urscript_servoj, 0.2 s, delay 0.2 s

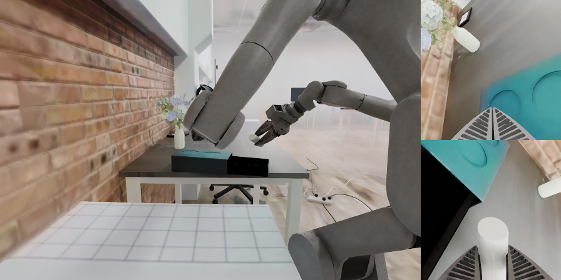R joints -38 -38 -47 -134 -45 -51 47, 522 10 122, 66 40 -64, 72 -7 69, 32. L joints 71 39 5 -144 19 63 -16, 536 295 145, 85 5 -53, -37 -67 -65, 0. Camera -512 556 336, 94 -29 -18, -30 -95 0
servoj([-0.6706, -0.6703, -0.8262, -2.3450, -0.7799, -0.8866, 0.8256]) # right
rq_move(187) # right
servoj([1.2373, 0.6799, 0.0952, -2.5085, 0.3366, 1.1010, -0.2877]) # left
rq_move(255) # left

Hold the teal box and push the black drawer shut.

servoj([-0.4021, -0.6226, -1.1463, -2.3218, -1.0955, -0.9326, 1.1536]) # right
rq_move(255) # right
servoj([1.1629, 0.6562, 0.1393, -2.3813, 0.3331, 1.0347, -0.2730]) # left
